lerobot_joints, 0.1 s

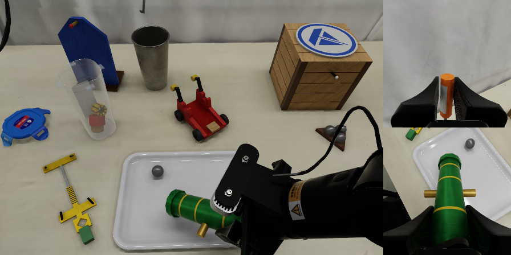R joints 52 77 -32 13 21 -19, 156 -54 104, 22 44 -87, 88 -47 -2, 42. L joints -21 119 -114 -1 14 5, 595 84 362, 92 -32 -24, -35 -93 -8, 17. Camera 20 10 484, 63 -1 -78, 1 -100 2
{"right_j1.pos": 52.2, "right_j2.pos": 76.6, "right_j3.pos": -31.8, "right_j4.pos": 13.3, "right_j5.pos": 20.8, "right_j6.pos": -19.3, "right_grip.pos": 43, "left_j1.pos": -20.8, "left_j2.pos": 119.1, "left_j3.pos": -114.0, "left_j4.pos": -1.1, "left_j5.pos": 14.4, "left_j6.pos": 4.8, "left_grip.pos": 17}

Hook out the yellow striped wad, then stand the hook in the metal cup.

{"right_j1.pos": 52.1, "right_j2.pos": 77.9, "right_j3.pos": -33.6, "right_j4.pos": 10.4, "right_j5.pos": 25.6, "right_j6.pos": -17.0, "right_grip.pos": 0, "left_j1.pos": -21.6, "left_j2.pos": 121.6, "left_j3.pos": -118.6, "left_j4.pos": -2.7, "left_j5.pos": 18.2, "left_j6.pos": 7.0, "left_grip.pos": 0}
